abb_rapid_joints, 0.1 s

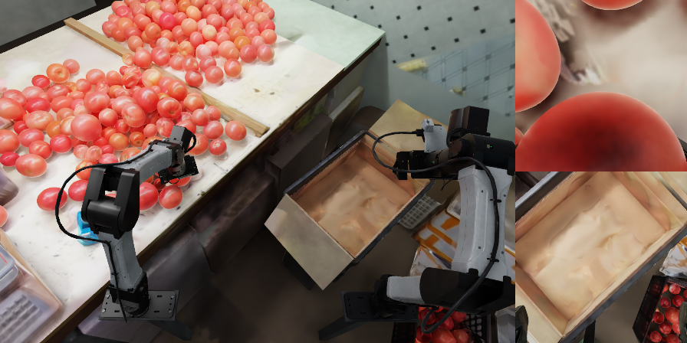R joints -13 77 98 -83 -6 -12, 275 -391 303, 48 -1 -88, 1 -100 1, 98. L joints -12 111 77 -38 -12 -32, 419 286 45, 33 14 -93, 36 -93 -1, 79. Camera -165 27 923, 57 -2 -82, 0 -100 2
T_ROB_R: MoveAbsJ [-12.9,76.7,97.6,-83.1,-5.7,-12.2], vmax, fine, tool0;
T_ROB_R: g_MoveTo 98.2;
T_ROB_L: MoveAbsJ [-12.4,111.0,76.8,-38.4,-11.9,-31.8], vmax, fine, tool0;
T_ROB_L: g_MoveTo 79.4;

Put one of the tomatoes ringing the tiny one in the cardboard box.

T_ROB_L: MoveAbsJ [-12.6,108.0,83.1,-46.2,-12.9,-32.2], vmax, fine, tool0;
T_ROB_L: g_MoveTo 77.7;
